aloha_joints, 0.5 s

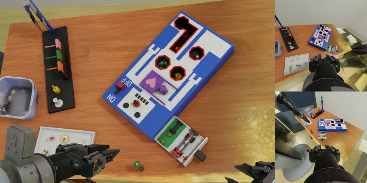R joints 6 -6 -87 131 51 -21 -8, 278 -223 113, 36 46 -81, 78 -63 -1, 25. L joints 65 -46 15 -132 -89 39 -57, 319 18 104, 43 -42 -80, -35 -89 28, 26. Camera 152 -199 850, 36 21 -91, 8 -98 -19
[1.127, -0.809, 0.262, -2.311, -1.556, 0.675, -0.992, 0.26, 0.110, -0.104, -1.527, 2.289, 0.884, -0.374, -0.135, 0.25]

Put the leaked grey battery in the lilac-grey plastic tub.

[0.754, -1.011, 0.632, -2.156, -1.705, 0.726, -1.260, 0.25, 0.110, -0.104, -1.527, 2.289, 0.884, -0.374, -0.135, 0.26]
